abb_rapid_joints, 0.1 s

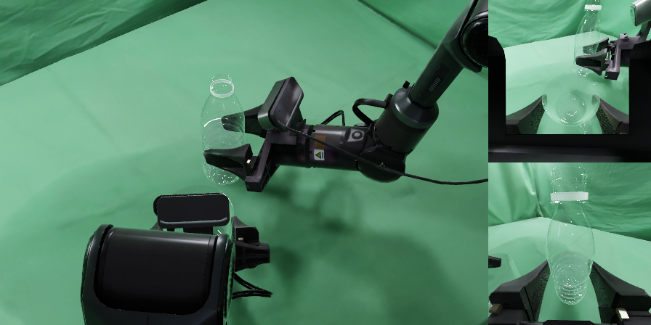R joints 28 123 -45 -9 -61 2, 415 -33 71, 78 59 -22, 60 -80 -1, 60. L joints -40 106 -24 -12 -52 1, 314 73 55, 78 -44 -45, -50 -87 -1, 88. Camera -192 350 810, 56 -38 -74, -56 -83 0
T_ROB_R: MoveAbsJ [28.3,123.0,-45.1,-9.1,-61.0,2.1], vmax, fine, tool0;
T_ROB_R: g_MoveTo 59.7;
T_ROB_L: MoveAbsJ [-40.1,105.9,-23.6,-12.1,-52.3,1.4], vmax, fine, tool0;
T_ROB_L: g_MoveTo 87.8;

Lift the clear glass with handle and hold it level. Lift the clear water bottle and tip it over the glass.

T_ROB_R: MoveAbsJ [28.2,124.5,-45.1,-9.0,-61.9,1.1], vmax, fine, tool0;
T_ROB_R: g_MoveTo 19.3;
T_ROB_L: MoveAbsJ [-39.8,107.2,-22.8,-11.2,-53.0,0.8], vmax, fine, tool0;
T_ROB_L: g_MoveTo 47.0;
